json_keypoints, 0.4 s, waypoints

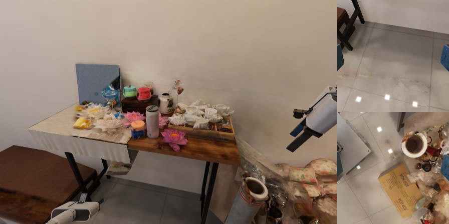R 448 -432 203, 16 19 -97, 76 -66 0, 94. L 515 406 -263, 74 0 -67, 0 -100 0, 94. Base. Head 0 28. Camera 49 -1 523, 88 0 -47, 0 -100 0
{"right": {"points": [429.5, -454.0, 319.6, 405.4, -394.3, 203.4, 491.5, -469.1, 203.1]}, "left": {"points": [426.3, 406.0, -182.5, 514.6, 348.8, -263.6, 515.1, 462.8, -263.2]}, "base": [0.0, 0.0, 0.000], "head": [0.000, 0.491]}

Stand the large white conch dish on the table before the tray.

{"right": {"points": [429.7, -454.0, 319.8, 405.4, -394.3, 203.6, 491.9, -468.7, 203.3]}, "left": {"points": [426.6, 406.1, -182.1, 515.0, 349.0, -263.2, 515.5, 463.0, -262.8]}, "base": [18.0, -7.4, 0.023]}
